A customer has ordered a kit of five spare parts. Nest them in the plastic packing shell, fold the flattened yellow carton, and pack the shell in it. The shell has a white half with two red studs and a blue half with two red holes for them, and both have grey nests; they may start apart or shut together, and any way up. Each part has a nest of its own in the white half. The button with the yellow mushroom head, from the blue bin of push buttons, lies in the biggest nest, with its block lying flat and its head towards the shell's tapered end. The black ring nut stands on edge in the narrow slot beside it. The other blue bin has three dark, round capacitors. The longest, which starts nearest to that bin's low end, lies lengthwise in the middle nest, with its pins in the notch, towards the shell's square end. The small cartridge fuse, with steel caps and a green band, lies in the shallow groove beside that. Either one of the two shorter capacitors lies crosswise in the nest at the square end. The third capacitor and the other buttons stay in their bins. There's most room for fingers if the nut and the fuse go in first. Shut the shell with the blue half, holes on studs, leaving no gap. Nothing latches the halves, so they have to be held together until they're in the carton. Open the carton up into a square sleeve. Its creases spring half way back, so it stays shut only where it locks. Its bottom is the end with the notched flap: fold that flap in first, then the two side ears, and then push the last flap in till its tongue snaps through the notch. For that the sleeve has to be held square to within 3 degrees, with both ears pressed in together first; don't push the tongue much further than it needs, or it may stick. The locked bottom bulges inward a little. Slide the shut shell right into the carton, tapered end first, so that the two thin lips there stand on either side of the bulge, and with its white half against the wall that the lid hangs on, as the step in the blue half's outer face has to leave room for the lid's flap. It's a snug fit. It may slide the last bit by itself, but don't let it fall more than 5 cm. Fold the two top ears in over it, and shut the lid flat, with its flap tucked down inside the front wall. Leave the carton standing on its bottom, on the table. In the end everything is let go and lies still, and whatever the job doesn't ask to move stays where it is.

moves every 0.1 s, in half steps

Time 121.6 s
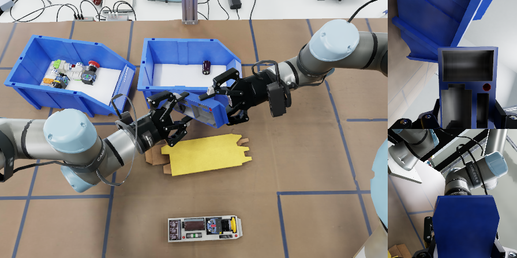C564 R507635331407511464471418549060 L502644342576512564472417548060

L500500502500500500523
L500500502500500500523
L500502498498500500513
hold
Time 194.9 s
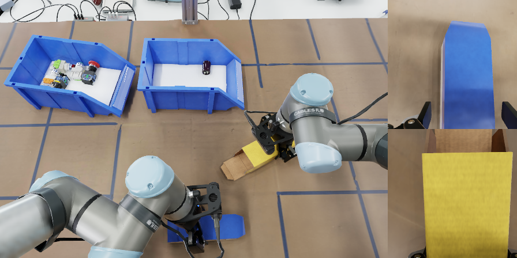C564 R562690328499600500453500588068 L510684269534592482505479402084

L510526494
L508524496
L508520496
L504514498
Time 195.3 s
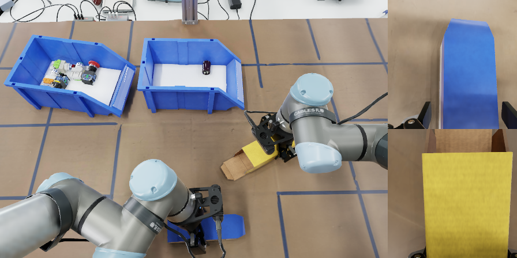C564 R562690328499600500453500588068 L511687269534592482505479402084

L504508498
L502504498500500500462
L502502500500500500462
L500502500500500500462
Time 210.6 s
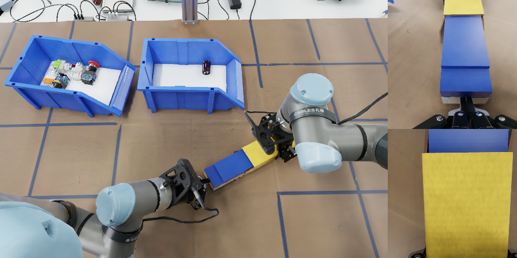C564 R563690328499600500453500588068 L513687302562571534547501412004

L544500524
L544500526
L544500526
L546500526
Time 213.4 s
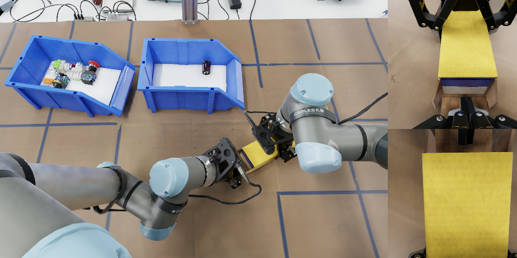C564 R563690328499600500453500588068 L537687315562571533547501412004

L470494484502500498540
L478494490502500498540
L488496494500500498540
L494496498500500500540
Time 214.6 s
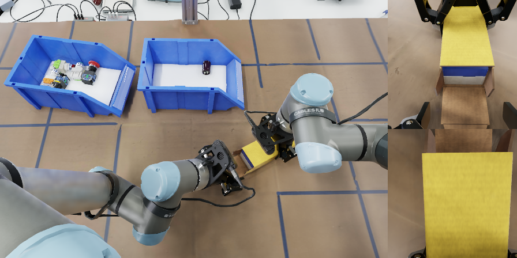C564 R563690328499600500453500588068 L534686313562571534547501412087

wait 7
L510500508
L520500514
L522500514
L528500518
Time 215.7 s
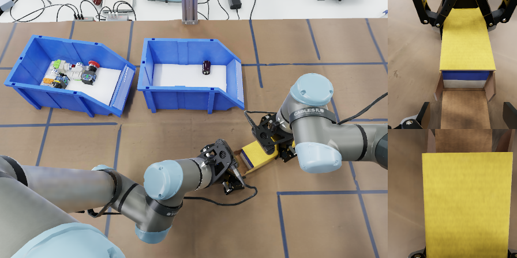C564 R563690328499600500453500588068 L535687314562571534547501412087

L532500520
L526500516
L520500512500500500460
L512500506500500500460
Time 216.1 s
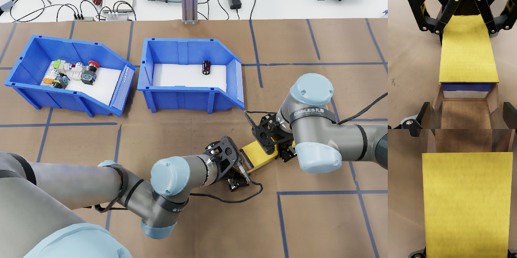C564 R563690328499600500453500588068 L539687316562571534547501412086

L506500504500500500460
hold
L500500502500500500460
L500500500500500500466
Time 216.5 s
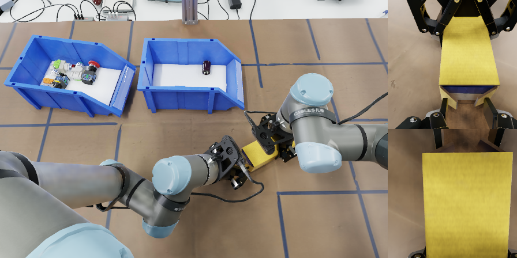C564 R563690328499600500453500588068 L539687316562571534547501412047

L500500500500500500475
L500500500500500500475
L500500500500500500490
hold
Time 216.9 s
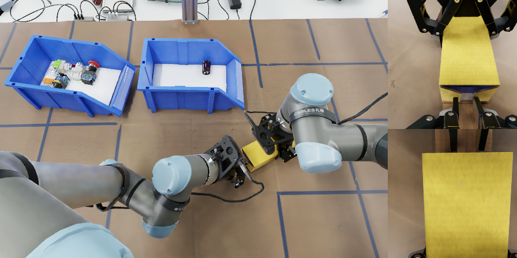C564 R563690328499600500453500588068 L539687316562571534547501412021

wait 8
L492492496
L486486492
L478478488
L472472486
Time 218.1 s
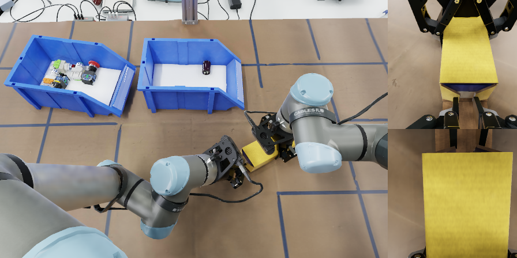C564 R563690328499600500453500588068 L538686316562571534547501412021

L470468484
L470470484
L468474482500500500512
L466478480500500500512
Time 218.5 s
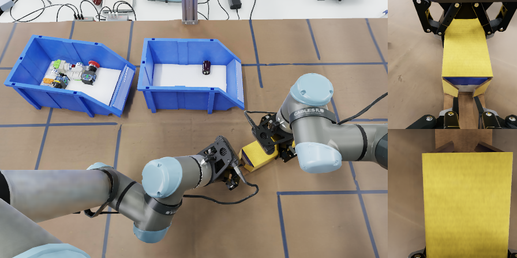C564 R563690328499600500453500588068 L534682314562571534547501412021

L464482480500500500512
L464484480500500500512
L466484482
L470486482
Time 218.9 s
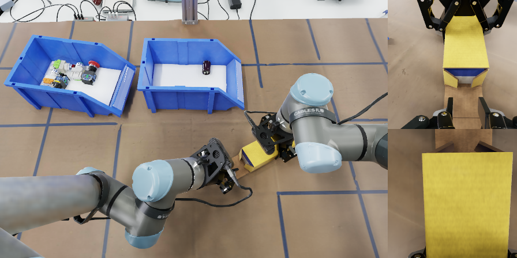C564 R563690328499600500453500588068 L530680311562571534547500412033

L472488484
L474488486
L476490486
L478490488
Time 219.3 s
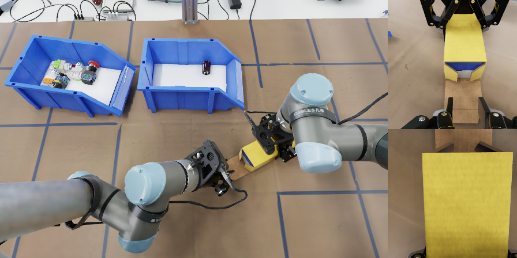C564 R563690328499600500453500588068 L527679310562571534547500412033

L484492490
L484494492
L486494492
L486494492
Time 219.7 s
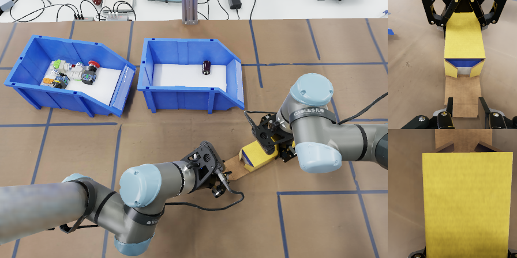C564 R563690328499600500453500588068 L525678309562571534547500412033

L488494492
L488494492
L488496494
L490496494
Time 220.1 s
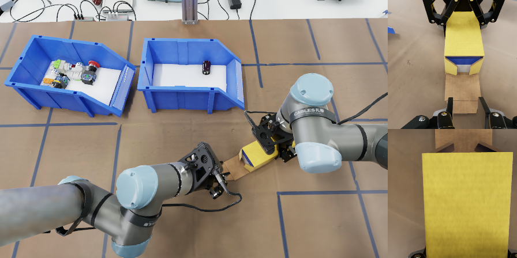C564 R563690328499600500453500588068 L524677308562571534547500412033

L490496494
L492496494
L492496496
L492496496
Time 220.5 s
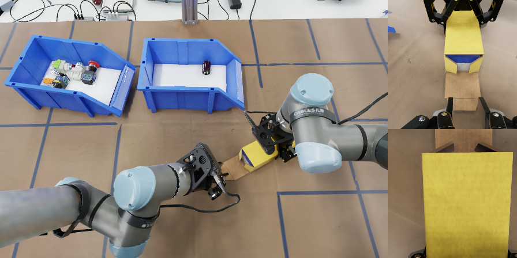C564 R563690328499600500453500588068 L523677307562571534547500412033

L492496496
L492496496
L492496496
L492496494
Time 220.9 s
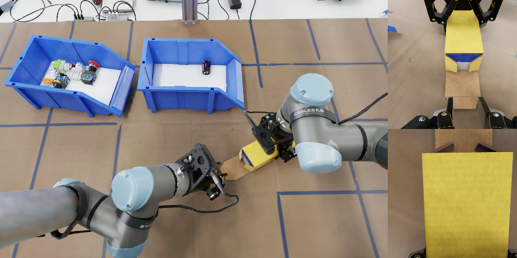C564 R563690328499600500453500588068 L522677307562571534547500412033

L492496494
L492496494
L494498496
L496498498
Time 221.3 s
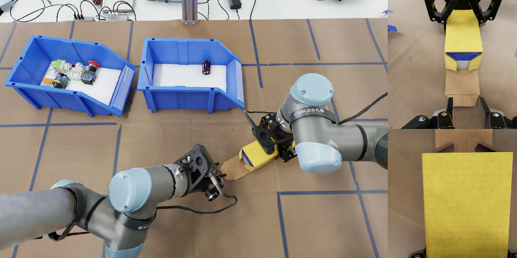C564 R563690328499600500453500588068 L521676306562571534547500412033

hold
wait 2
R496488498498500502490 L496488498500504502500
R494476498496500506490 L496476496502508504500
R492464498496500508490 L494466494502510506500
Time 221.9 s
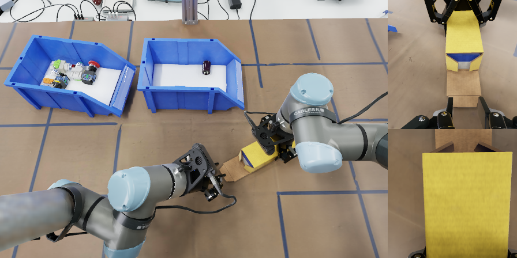C564 R562690327499600498453501588068 L521676306562571533547501412033

R492458504496500508490 L494462494502510506500
R490462506496500510490 L494458494500510506500
R490468506496500510490 L496456494500512506500
R488474506496500512490 L496454494500512506500
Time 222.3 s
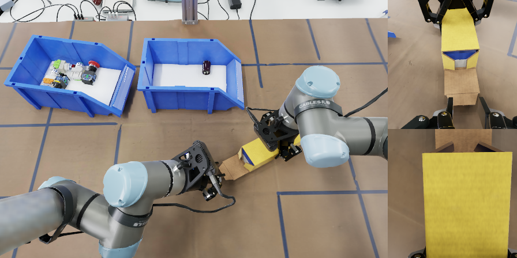C564 R561685327494600496452501588068 L520670305562573530542502409033

R488476506496500512490 L494452494502512506500
R488478506494500512490 L494450494502512508500
R488478506494500514490 L494450494502512508500
R490480506494500512490 L494452496502512508500
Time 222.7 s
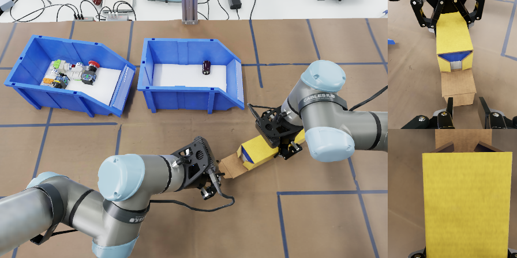C564 R559683327489599493452501588068 L519665304561574528537504407033

R490480504496500512490 L494452496500512508500
R490480504496500512490 L494452496500512508500
R488480504496500512490 L494452494500512506500
R488480506494500514490 L494450494500514506500
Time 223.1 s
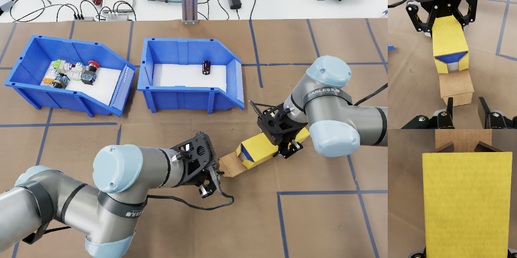C564 R558682327484598490452501588068 L518659303560576524532505405033

R488480506494500514490 L494450494502514506500
R488480506494500514490 L494450494502514508500
R488482506494500512490 L496452496502512508500
R488482504494500512490 L496452496502514508500
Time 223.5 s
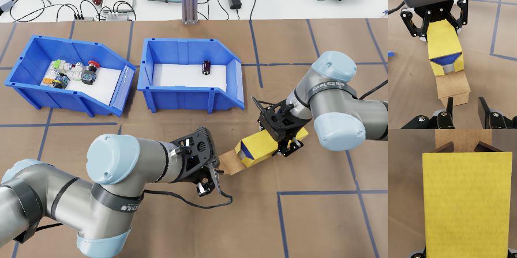C564 R557680327479597487452501588068 L518653303559578521527506404033

R488482504494500514490 L496452498502514510500
R486480504494500514490 L496450498502516510500
R486480504494500516490 L496450498502518510500
R486480504492500516490 L496450498500518510500
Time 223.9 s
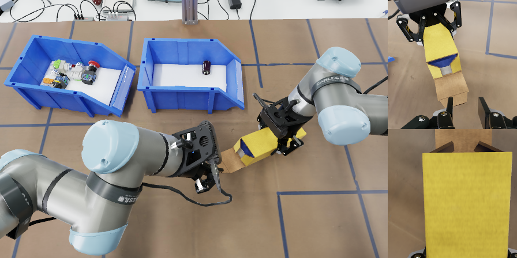C564 R555678327473595484452501588068 L517648302557580518520508402033

R488480504494500514490 L496454498500516510500
R486480504492500516490 L496454500500518510500
R484478504492500516490 L496452502502520512500
R484478504492500518490 L498452504502522514500
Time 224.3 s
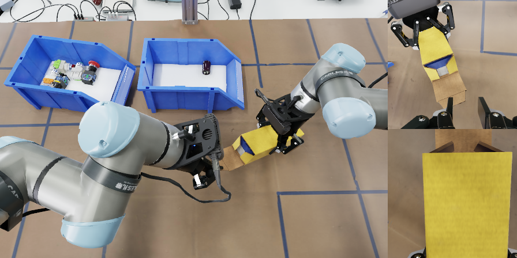C564 R553676327467592480451502587068 L517642302555583514512509401033

R482476504490500520490 L498450506502524514500
R484478504492500518490 L500458504502522514500
R482478504490500520490 L500458506502524514500
R480476504488500522490 L500456506502524514500
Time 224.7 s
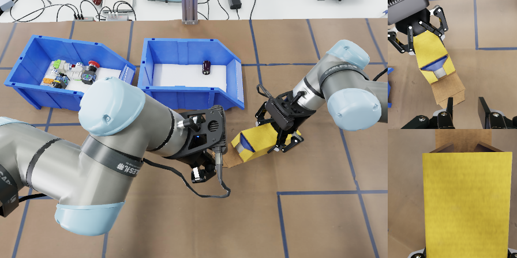C564 R551674326461589477451501587068 L516638302551585510503509401033

R478476504488500524490 L500454508502526516500
R476474504486500526490 L500454508502528516500
R476474504486500528490 L502454508502528516500
R474474504486500528490 L502454508502528518500
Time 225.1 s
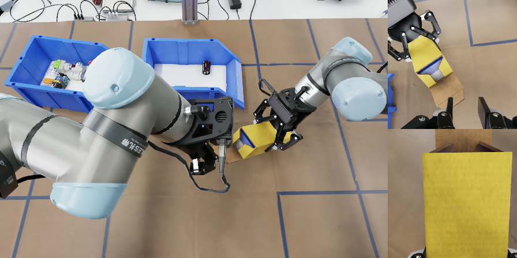C564 R548671326452583471451502587068 L516632303547588505492510401033

R474472504486500528490 L502452510502528518500
R474474504486500528490 L502454510502528518500
R474474504486500528490 L500454510502528518500
R474474504484500528490 L500454510502530516500
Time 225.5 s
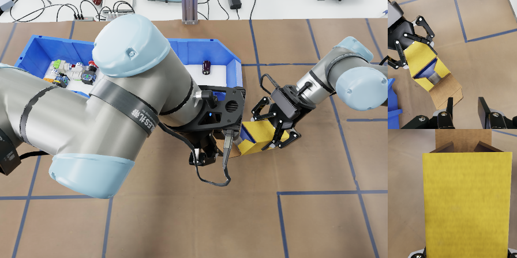C564 R545668326442573465450501587068 L517626304540592500478510403033

R474474504484500530490 L500452510502530518500
R474474504484500528490 L500454508502530516500
R474476502486500528490 L500452508502530518500
R474478502486500528490 L500452508502528518500
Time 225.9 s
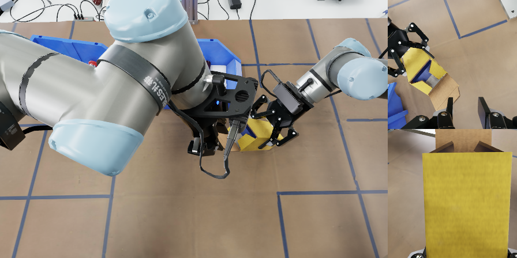C564 R542665326433563460450502587068 L516620305533594497465509407033

R474478502486500528490 L502452510502528518500
R476480504486500528490 L502454510500528518500
R470480504482498534490 L502454512502530518500
R466480504478498540490 L502456514502532520500
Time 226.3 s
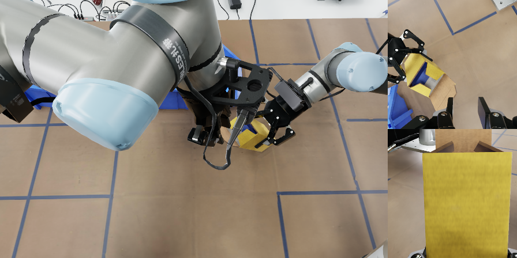C564 R538663326426552456449501586068 L517615306525597494454506411033

R470482504482498534490 L502466512502526516500
R466482502478500538490 L504472518502528516500
R464482502478500540490 L504478522502530516500
R470486502482500534490 L504484520500524514500
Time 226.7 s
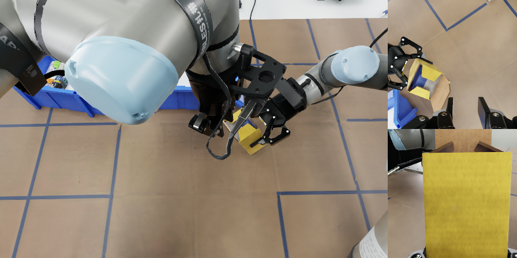C564 R534661325420535452449501586068 L517611308518598492444503418033

R472490502482500532490 L506490526500526516500
R474494504484500530490 L508496528500528516500
R476496504484500528490 L508500532502528518500
R480498504488500522490 L508500526502524514500
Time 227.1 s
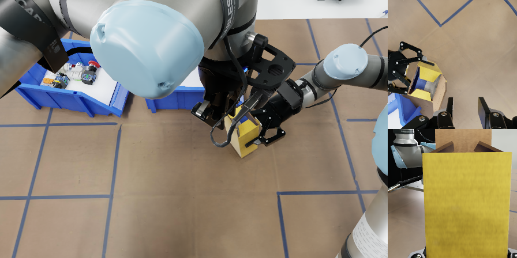C564 R531660325416520449448501586068 L517610311510599490435499424033

R482500502490500520490 L508502526502524514500
R484502502490500518490 L508502526502522512500
R484504502490500518490 L508502526502522512500
R484504502490500518490 L506504526502520512500
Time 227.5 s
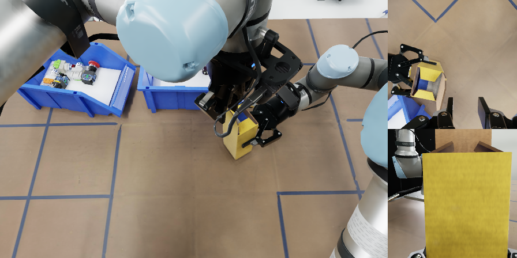C564 R529661325415511449448500586068 L518610314504599490428496431033

R486504502492500516490 L506504524502520512500
R488502502494500514490 L506504522500518512500
R490502502494500512490 L506502520500516510500
R492502502496500508490 L506502518500514510500
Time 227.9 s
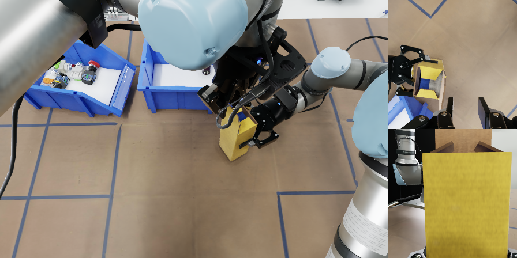C564 R527661325414504448448500586068 L519610317499600491423493436033

R494502502496500506490 L506502516500514508500
R494502502 L504502516502512508500
R496500502498500504490 L504502514502512506500
R496500502 L504502514502510506500
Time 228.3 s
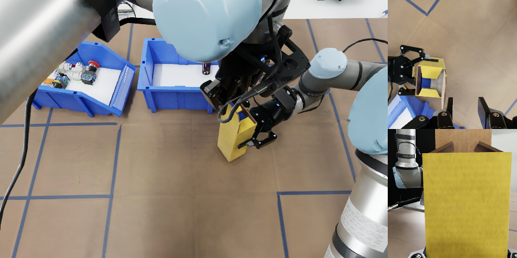C564 R527661325414501448448500586068 L519610319495599491420491440033

R496500502498500504490 L504502512500510506500
L504502512500508506500
R498500502498500504490 L504502510500508506500
L502502508500506504500
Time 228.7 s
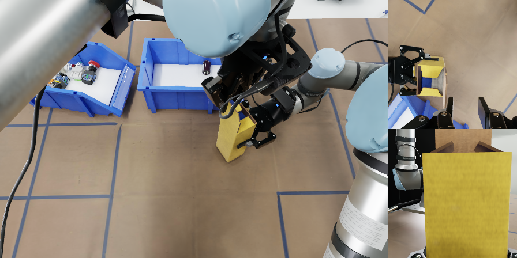C564 R526661326414499448448500586068 L520611320493599491418489443033

L502502508500506504500
L502502508500506504500
L504502508502506504500
L504502508502506504500
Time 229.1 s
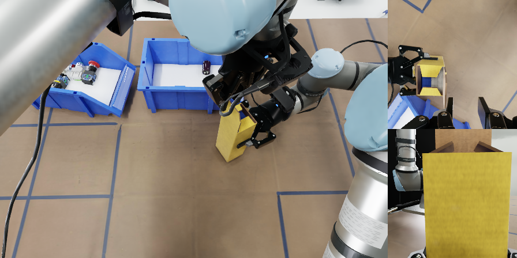C564 R526661326414498448448500586068 L520611321491599492417488445033

L504502510502506504500
L504502510500506504500
L504502510500508504500
L502502508500506504500
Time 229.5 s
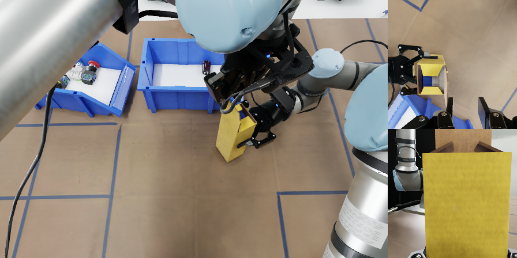C564 R526661326414499448448500586068 L520611322489599492416487447033

L502502506
L502502504
hold
hold
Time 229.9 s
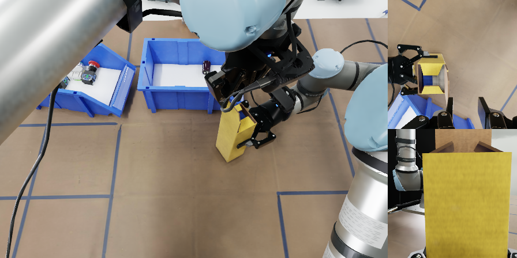C564 R526662326414499448448500586068 L520611322488599492415486449033

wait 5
R500502500 L496508498
L492516494
L488522492500502498500
R500504500 L486524492
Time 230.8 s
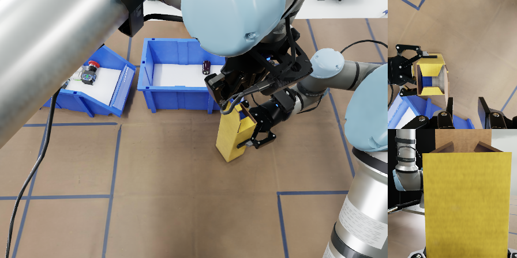C564 R526661326414499448448500586068 L520613322488599493415486449033

R500504500 L484524492
R500504500 L486524492
R500504500 L488522492
R500504500 L490520494
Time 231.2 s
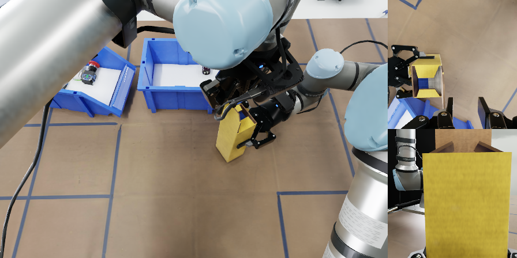C564 R526662326414499448448500586068 L518616321488599493415486450033

L494520494
L496518496
L498516498
R500500500 L498514498
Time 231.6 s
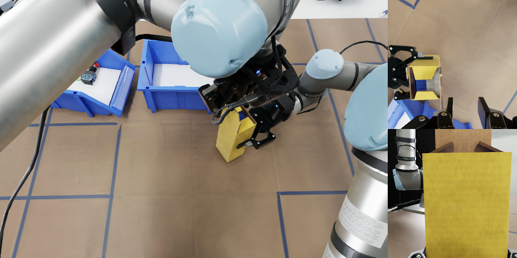C564 R526662326414499448448500586068 L518618321488599493415486450033

R500500500 L498514498
R500502500 L498512498
L498510498
L498510500
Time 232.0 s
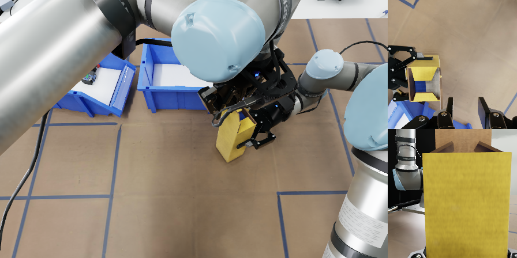C564 R526662326414499448448500586068 L518620321488599493415486450033

L498508500
L498508500
L498508498
L498508498
